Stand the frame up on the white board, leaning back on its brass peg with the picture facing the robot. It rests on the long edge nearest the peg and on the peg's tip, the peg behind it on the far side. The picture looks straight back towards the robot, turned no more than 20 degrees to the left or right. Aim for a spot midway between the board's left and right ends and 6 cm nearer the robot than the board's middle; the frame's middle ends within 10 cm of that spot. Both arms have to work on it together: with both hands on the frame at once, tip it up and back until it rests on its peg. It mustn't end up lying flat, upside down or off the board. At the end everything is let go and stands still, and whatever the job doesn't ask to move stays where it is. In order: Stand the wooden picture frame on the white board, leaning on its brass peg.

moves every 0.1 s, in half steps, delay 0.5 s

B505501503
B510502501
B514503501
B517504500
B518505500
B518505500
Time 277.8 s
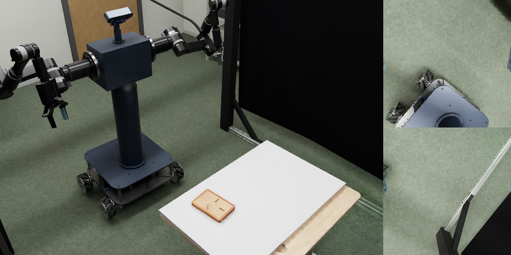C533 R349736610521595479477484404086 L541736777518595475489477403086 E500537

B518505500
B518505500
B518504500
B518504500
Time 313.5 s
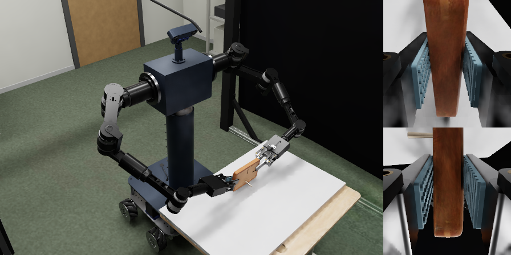C533 R552795587566536565433491573021 L576795609428529437433492573021 E500537

R503502500507498504490 L503504497507500504490
R502504501 L501502496505500504490
R502502501505500504490 L503504497505500504490
R503500500505500504490 L503502497506500505490
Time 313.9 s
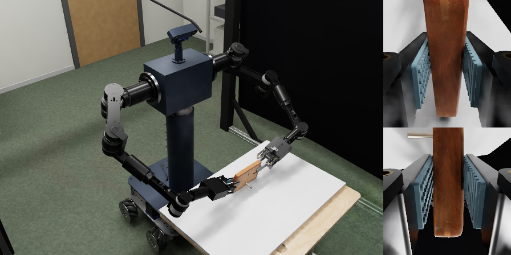C533 R553797586565535567434483573021 L577797608426530440434484573021 E500537

R506500500505500504490 L501502496506500505490
R504500498506500502490 L501502496506500505490
R503500500506498502490 L503502497506500505490
R503500500505498504490 L501502498506500505490
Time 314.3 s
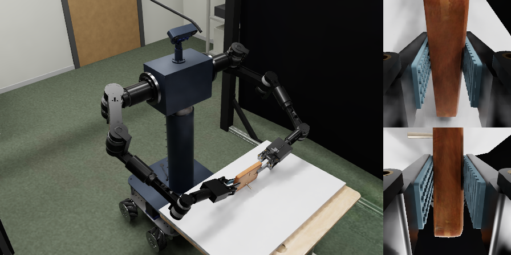C533 R553798585564535569434478572021 L578798608425530441434478572021 E500537

R504498501505500504490 L501502496505500504490
R503498500505500504490 L501502496505500504490
R503500500505498504490 L501500496506500505490
R503500500506498502490 L503502497506500505490
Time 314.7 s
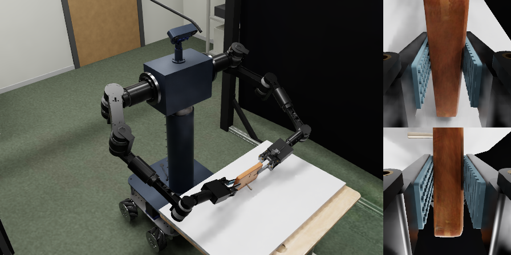C533 R554799585563534570435473571021 L579798607424530442435473571021 E500537

R503500503504500501490
hold
hold
hold
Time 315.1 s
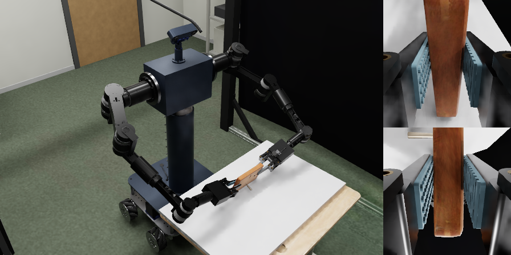C533 R554799584562533571436468570021 L579799607423529444436468570021 E500537

hold
R500498500500500500520 L501500498502500501520
R500498500500500500520 L500500500502500501520
R500498500500500500518 L500500500500500500518
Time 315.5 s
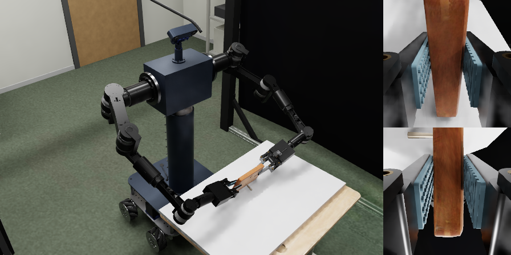C533 R555799584561533572437466570021 L580799606422529444437466570021 E500537

R498502499500500503506 L500500500498500499506
hold
hold
hold
R495492490500500500522 L510492504500500500521
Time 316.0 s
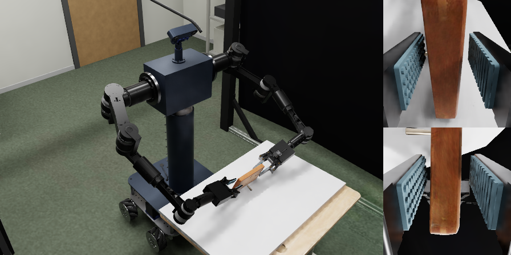C533 R555799584561532572436467569036 L579799606422529444437465569037 E500537

R490486484500500500522 L519486509500500500521
R495490488500500500516 L510490506500500500515
R492490488 L510490506
R489486482 L518486510
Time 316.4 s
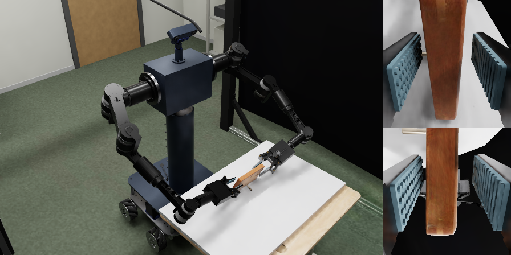C533 R555798585561532573436466569038 L579799606422529444437465569039 E500537

R492490488 L513490506
R492490488 L512490505
R490488481 L516486509
R494490489 L510490506
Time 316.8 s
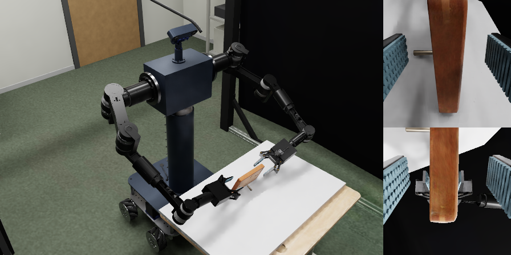C533 R554797583561532573436466569059 L582798607423529444437466569060 E500537

R492490488 L513490506
R489486479 L519484509
R494490489 L512490505
R492490488 L510490506
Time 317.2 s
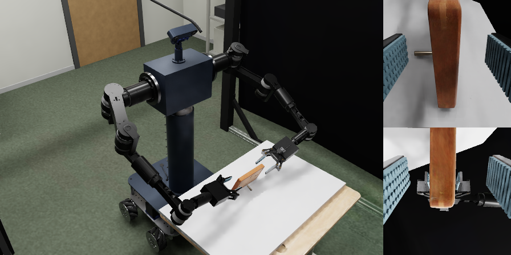C533 R552794580560532573435466568059 L585795609422529444437466570060 E500537

R489486482 L518486510
R494490489 L513490506
R494490489 L512490505
R489486482 L516486509
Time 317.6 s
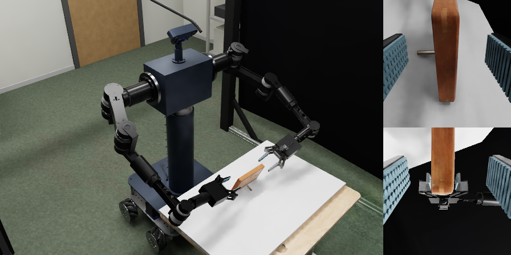C533 R550792577560532573435466568059 L588793610422530444437466570060 E500537

R492490488 L512490505
R498496496 L504498501
hold
hold
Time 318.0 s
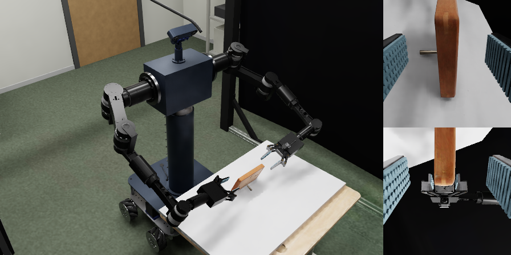C533 R548790574560532573436466569059 L591791612422530444437466570060 E500537

hold
hold
hold
hold
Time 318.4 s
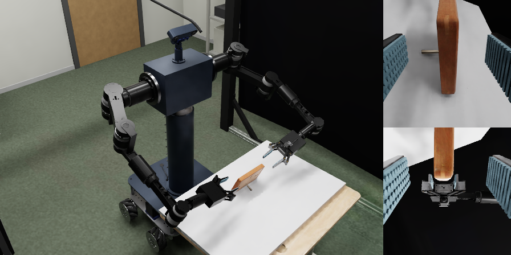C533 R547788572560532573436466569059 L593789613423530444437466569060 E500537

hold
hold
hold
hold
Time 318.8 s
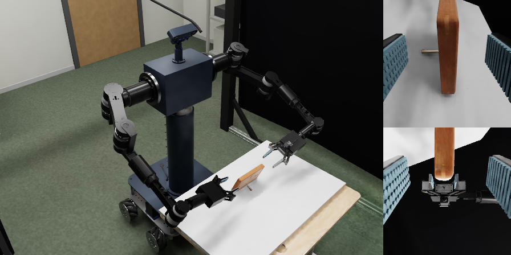C533 R547788572561532573436466569059 L593789613423530444437466569060 E500537

hold
hold
hold
hold
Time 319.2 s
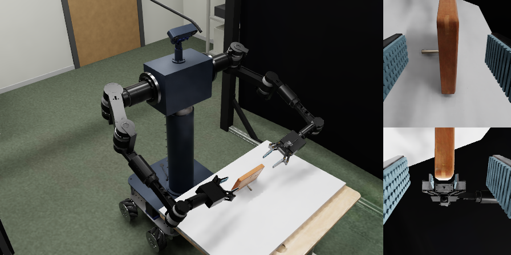C533 R547788572561532573436466569059 L593789613423530444437466569060 E500537

done
